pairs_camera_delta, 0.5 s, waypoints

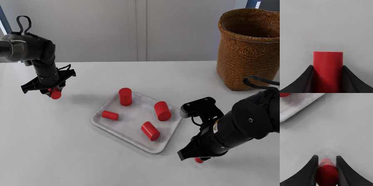R 151 140 478, -13 50 86, 92 -28 29, 23. L -306 -6 680, -20 50 85, 84 -36 41, 34. Camera 472, -2 -77 -64

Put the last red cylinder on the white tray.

R: position x=-21 y=-45 z=-11 rotation rx=+1.7 ry=-0.1 rz=+0.7 grip=-23 | L: position x=+27 y=-27 z=-33 rotation rx=+0.5 ry=+0.8 rz=+0.9 grip=-34
